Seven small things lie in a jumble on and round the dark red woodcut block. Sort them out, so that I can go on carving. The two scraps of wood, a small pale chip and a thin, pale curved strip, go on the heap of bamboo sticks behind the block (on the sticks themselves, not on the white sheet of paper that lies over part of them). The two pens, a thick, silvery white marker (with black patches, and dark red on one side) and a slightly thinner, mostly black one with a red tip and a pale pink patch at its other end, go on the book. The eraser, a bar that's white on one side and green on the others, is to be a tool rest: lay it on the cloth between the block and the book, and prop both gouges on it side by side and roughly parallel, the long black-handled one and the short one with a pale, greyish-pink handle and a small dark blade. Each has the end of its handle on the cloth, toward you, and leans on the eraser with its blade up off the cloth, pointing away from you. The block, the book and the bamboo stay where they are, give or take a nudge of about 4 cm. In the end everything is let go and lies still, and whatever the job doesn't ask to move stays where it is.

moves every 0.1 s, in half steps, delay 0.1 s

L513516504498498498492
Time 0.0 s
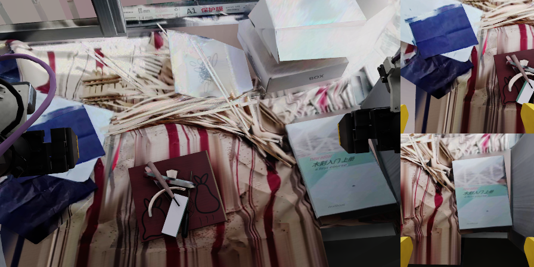C562 R575637324496588547599499511093 L437637315494588548599501510093

L525530508494494497492
L540550513491490494484
L544554517491486494484
L543556519491480492484
L541556523491476492484
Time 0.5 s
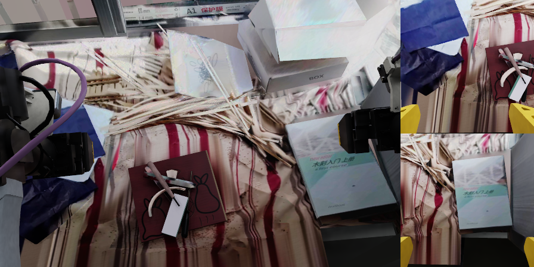C562 R575637324496588547599499511093 L445645316498591541599498510070

L542560525489472492484
L542564525487472494484
L542568525487470494484
L543566523487470494486
L543566523485470493492
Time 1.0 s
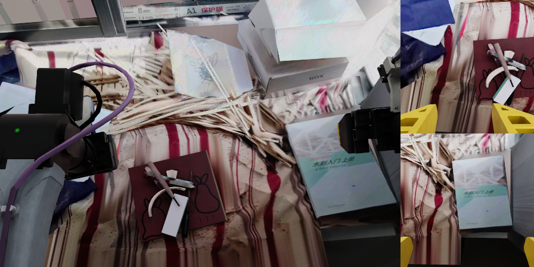C562 R575637324496588547599499511093 L456657319498595531598495521040

L543566523485470493500
L545568522483470495500
L546570518483470495500
L546570518482470497500
L546572516482470497500
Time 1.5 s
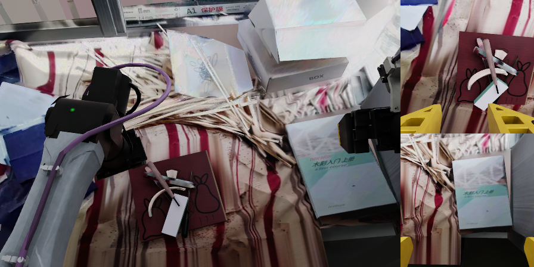C562 R575637324496588547599499511093 L467670323499598520594494535035

L544572515482472497500
L544572513482474497500
L539568511484476497500
L537562510486478498500
L533554508488480498500
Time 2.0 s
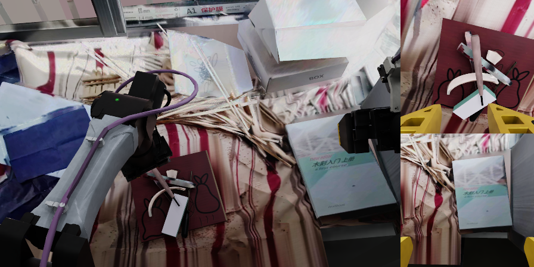C562 R575637324496588547599499511093 L476683327499600509588497547035

L528550503488484498500
L520534499492488497500
L514530498492490497500
L513530496492492497500
L510530491490494498500
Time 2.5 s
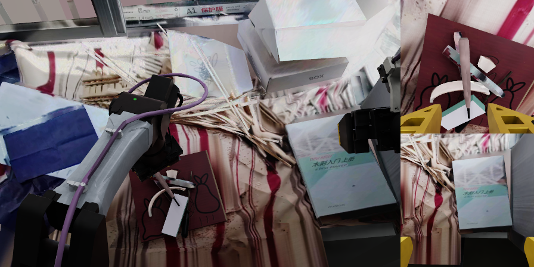C562 R575637324496588547599499511093 L480690329499600507584497554035

L510532489490494498500
L508532487490494498500
L507530485490496498500
L505532485488496500500
L505532485490498500500
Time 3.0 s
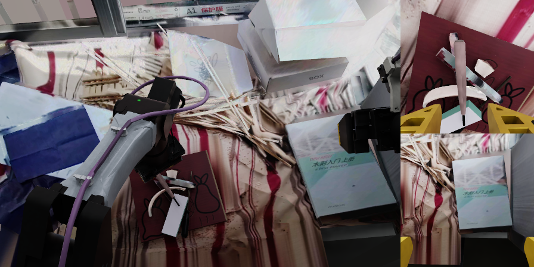C562 R575637324496588547599499511093 L481693330499600506583497556035

L505528485490498500500
L503526482492498501500
L503526484492498499500
L503524482492498499500
L503520484492500499500
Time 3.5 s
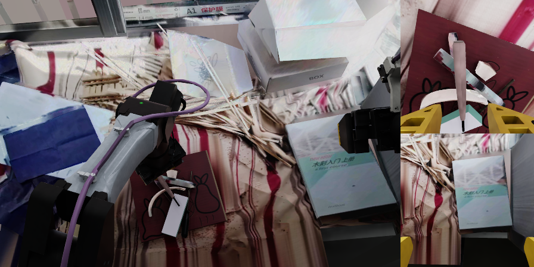C562 R575637324496588547599499511093 L481696330499600505583498556035

L502516486492500501500
L503514484492500501500
L501514484490500500500
L503514484490500500500
L503514484490500500500
L501514484492498501500
L501512484492498501500
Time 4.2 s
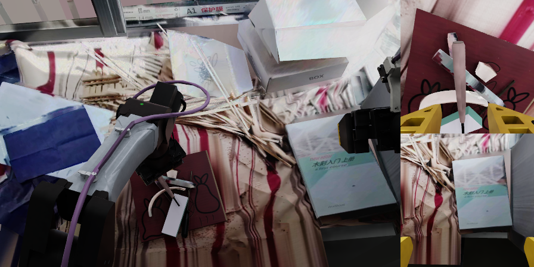C562 R575637324496588547599499511093 L481697330499600505583498556035

L501512484492500501500
L503512484492500499500
L503512484492500499500
L503512484492500501500
L501512484490500500500
L501512484490500500500
L503522480490500500500
L504532478490500500500
L502540478490500500500
L502544478490500500500
L503534484492500499500
L504530487492498499500
L504528487494500499500
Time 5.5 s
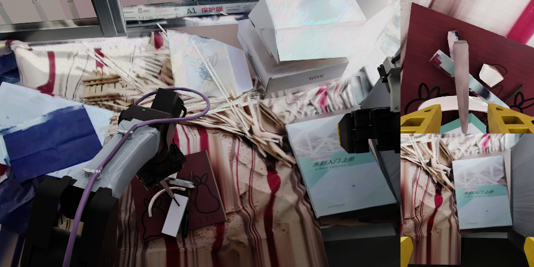C562 R575637324496588547599499511093 L481701329499600505583498556035

L503528484492500501500
L501528482490500500500
L503528484492498501500
L503528484492498501500
L501528482492498501500
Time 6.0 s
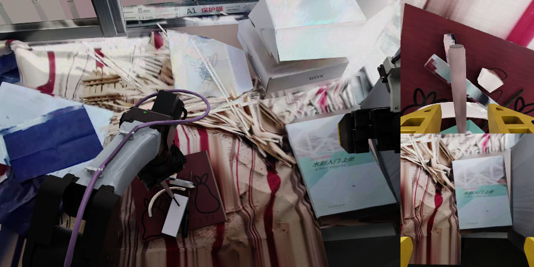C562 R575637324496588547599499511093 L481703329499600505583498556035

L501524482490500500500
L501520482490500500500
L501518482490500500500
L501516482492500499500
L501516484492500499500
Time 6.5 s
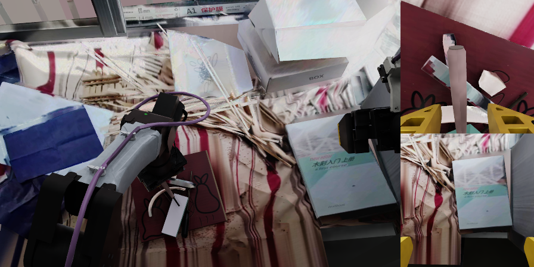C562 R575637324496588547599499511093 L481705329499600505583498556035

L501514482492500501500
L501514482492500501500
L501514482492500501500
L501512482490500500500
L501514482490500500500
L501512482490500500500
L501512482490500500500
L501512482490500500500
L501512482490500500500
L499512482490500500500
L499512482492500501500
L499506484494500501500
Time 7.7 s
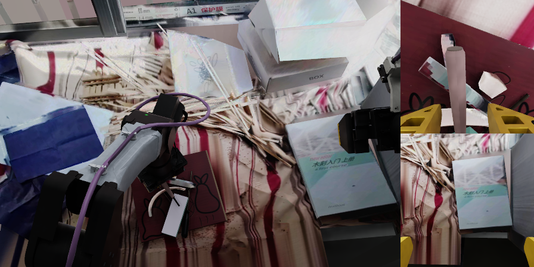C562 R575637324496588547599499511093 L482706329500600504583498556035

L499506484494500501500
L499506484494500501500
L499506484494500501500
L499506484494500501500
L498506486494500501500
L498504486
L498502489
L498502489
L498502489
L498502489
L498502489
L498502489
L498502489
L498502489
L497502491
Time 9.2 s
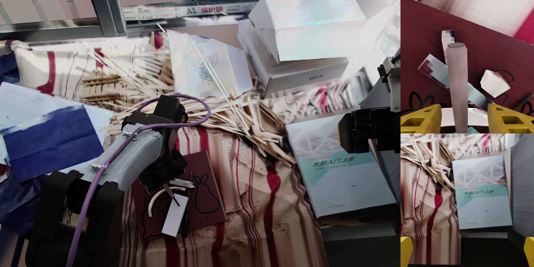C562 R575637324496588547599499511093 L482706328500600503583499556035

L499500492
L499500494
L499500496
L499500496
L499500496
L499500496
L499500496
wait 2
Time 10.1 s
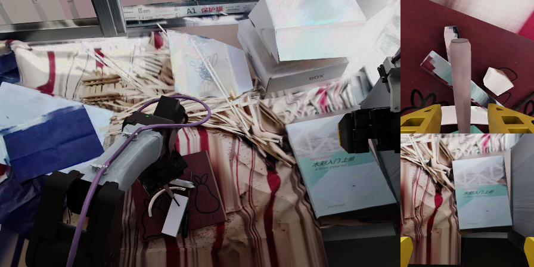C562 R575637324496588547599499511093 L482706328499600502583500556035

hold
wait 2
L500500502500500500492
L500500502500500500492
L500500502500500500484
L500500502500500500484
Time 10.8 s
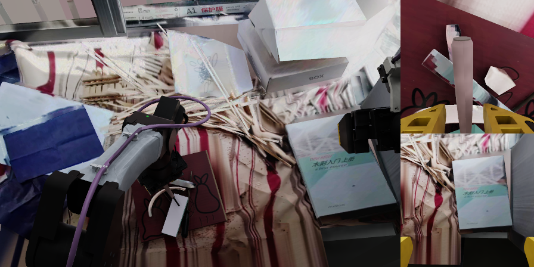C562 R575637324496588547599499511093 L481706327499600501583500556025

L500500502500500500486
L500500502500500500490
L500500502500500500492
L500500502500500500492
L500500502500500500495
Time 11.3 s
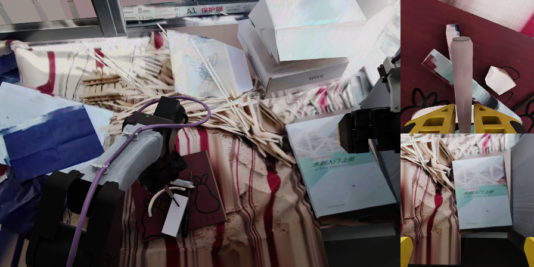C562 R575637324496588547599499511093 L481707327499600501583500556011

L500500502500500500495
R482510497498502500492 L500480502
R464522496496504499492 L498460502500504500490
R444536493496506501484 L477444504502510500490
R437538491498510500484 L458434507504518499490
R439532490500516500484 L434440505504526499490
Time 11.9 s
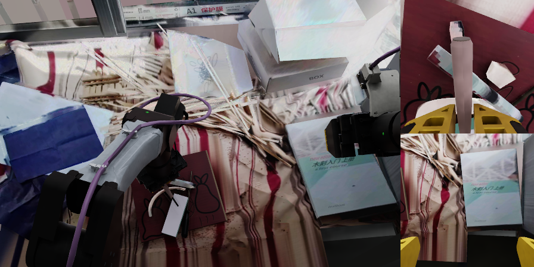C562 R568643324494591542599501513077 L481704326498600498584502555011

R439528492502520500484 L418440507507530497490
R440530494502522500484 L415444508511536498490
R440534496500524500490 L415450508512542498490
R442534496500524498500 L417458509512546498490
R441536498498526498500 L416464506511546498490
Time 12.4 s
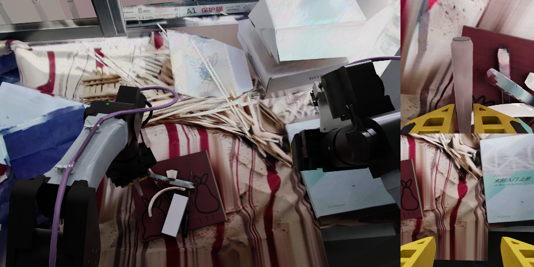C562 R552652320495593537600502509052 L464700327499600496590503543011

R441544500496526497500 L414468504510546500490
R439550502494526497500 L416468504510548500490
R439552500492526497500 L416468504510548500490
R437550500494526497500 L416468506510548500490
R438550498494524497500 L415468510512548500490
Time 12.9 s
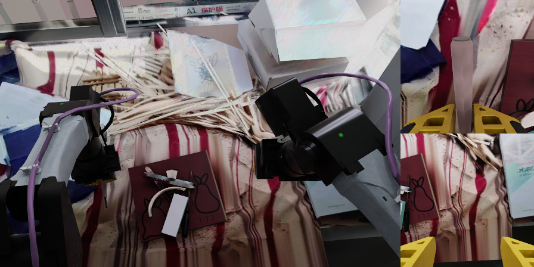C562 R538660319498595533600501501052 L447700326500600495598501522011

R438550496494524497500 L416468514512548500490
R438550496495524495500 L423474511510544500490
R436550495493524495500 L429480511508540499490
R434548497495522495500 L442488509506534501490
R433542499496522497500 L450490508504530501490
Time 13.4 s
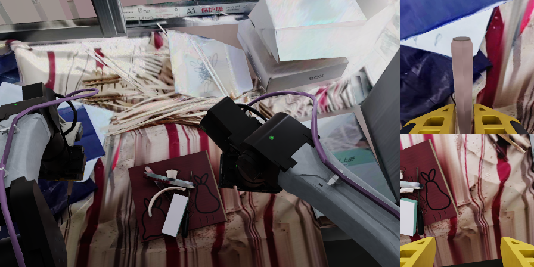C562 R524671316503597525600499492052 L431697327500600498600500501011

R429534500498522498500 L458488507504526501490
R427532502498520498500 L458486509506522501490
R425534500498520498500 L462486508506518501490
R428538496496518497500 L466488507504516501490
R430540494496518497500 L470488507504514501490
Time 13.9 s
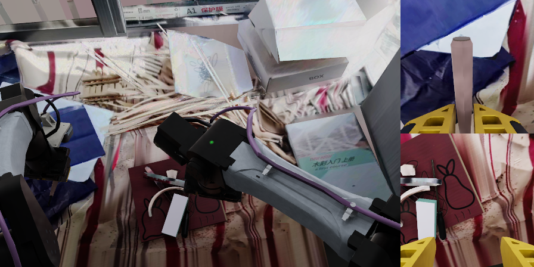C562 R508681315506598520598498483052 L424697327500600498600500490011

R430542492494518497500 L472488508504512501490
R435544491494516497500 L477488506506510501490
R439544488494514497500 L477488506506510501490
R450542486494512497500 L483488507506508501490
R458538487494512497500 L487488508506506501490
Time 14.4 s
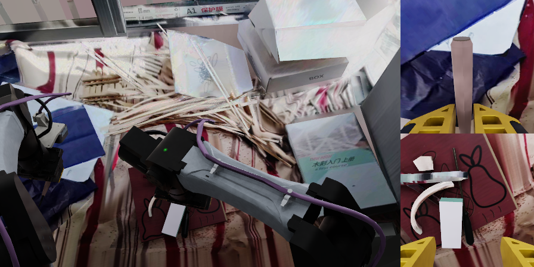C562 R495690315508598517597496476052 L420697327500600498599500485011

R473524489494508499500 L490488509506504501490
R479524490494508499500 L490488509506504501490
R483522491494506497500 L490488509
R485522491494504497500 L490488509
R488524490495504495500 L490488509
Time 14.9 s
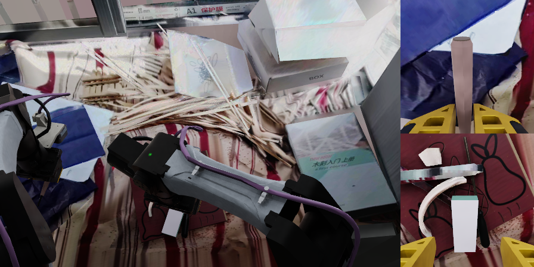C562 R491695314509598515596496471052 L420697327500600498599500484011

R492522488495502495500 L490488509
R492520488497502495500 L493490507
R494522489 L495494503
R496524489 L500496502
R500524488495502495500 L501496504
